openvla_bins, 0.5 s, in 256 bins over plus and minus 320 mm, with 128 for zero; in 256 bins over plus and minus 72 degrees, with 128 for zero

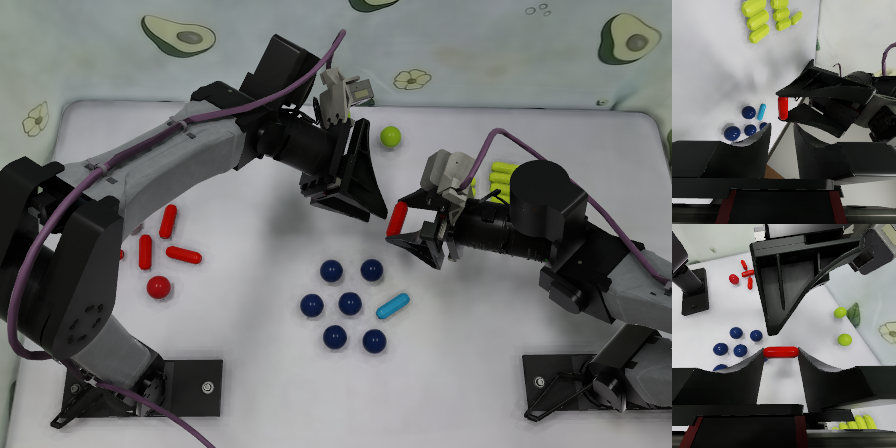R 83 -5 748, -90 -19 40, 33 -89 32, 51. L 45 -21 736, 82 35 45, 51 -10 -85, 35. Camera 819, 0 -33 -94

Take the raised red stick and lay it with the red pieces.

128 128 128 128 128 128 31 128 129 128 127 128 128 102
